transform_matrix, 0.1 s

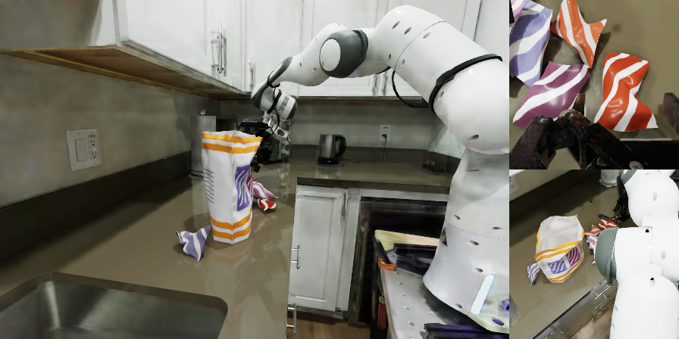R 610 -386 95, 24 44 -87, 87 -50 -1, 74. Camera 236 538 309, 35 -91 -21, -93 -36 2
matrix: 0.435 0.868 0.238 0.610 0.748 -0.496 0.441 -0.386 0.501 -0.014 -0.865 0.095; gripper: 0.074

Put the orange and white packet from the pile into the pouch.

matrix: 0.432 0.863 0.264 0.625 0.730 -0.506 0.460 -0.385 0.530 -0.006 -0.848 0.086; gripper: 0.075
